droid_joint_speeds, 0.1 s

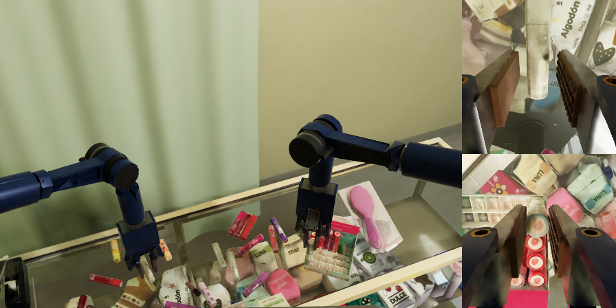R joints 3 76 -54 -76 -80 73, 522 -161 100, -6 -1 -100, 35 94 -3, 16. L joints 10 60 -60 82 -70 110, 508 247 24, 0 0 -100, 47 -88 0, 27. Camera -120 30 936, 76 0 -65, -1 -100 -2

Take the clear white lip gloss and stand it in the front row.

[-0.01, 0.00, 0.00, -0.01, 0.01, 0.00, 0.88, 0.02, 0.05, 0.08, 0.00, 0.01, 0.02, 0.63]
